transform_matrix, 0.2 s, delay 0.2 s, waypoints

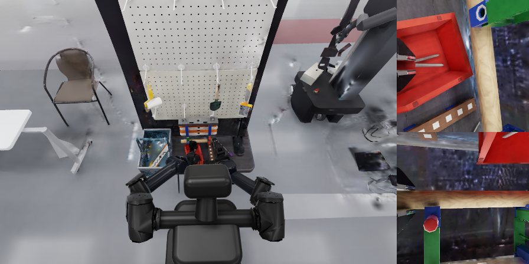R 602 -85 127, 95 30 -1, 1 0 100, 24. L 520 59 69, 65 -8 -76, -14 -99 -1, 13. Camera -156 18 1342, 57 1 -82, 0 -100 -1
right matrix: -0.302 0.006 0.953 0.602 0.953 0.003 0.302 -0.085 -0.001 1.000 -0.007 0.127; gripper: 0.024
left matrix: 0.751 -0.135 0.647 0.520 -0.106 -0.991 -0.084 0.059 0.652 -0.005 -0.758 0.069; gripper: 0.013

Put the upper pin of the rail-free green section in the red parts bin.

right matrix: -0.298 0.006 0.955 0.602 0.955 0.002 0.298 -0.085 -0.001 1.000 -0.006 0.128; gripper: 0.000
left matrix: 0.749 -0.147 0.646 0.527 -0.110 -0.989 -0.097 0.053 0.654 0.001 -0.757 0.059; gripper: 0.000
